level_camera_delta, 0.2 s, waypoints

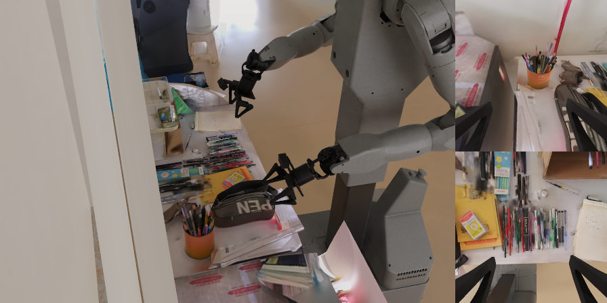R 27 1250 1766, -39 92 -9, -22 1 98, 89. L 129 1217 1273, -88 44 -19, -21 0 98, 89. Base. Head 0 31. Camera 1469, 0 64 77, 100 0 0

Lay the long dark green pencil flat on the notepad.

R500500500 L500500500500500500499 B509504502
